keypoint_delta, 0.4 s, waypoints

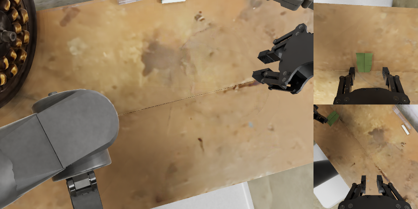R 274 684 167, -41 91 1, 37 16 92, 22. L 17 810 56, 0 100 0, -95 0 -30, 55. Camera 867, 18 97 16, 98 -18 0

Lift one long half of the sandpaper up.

R500500500501500500501500500 L505514499505500501496500498
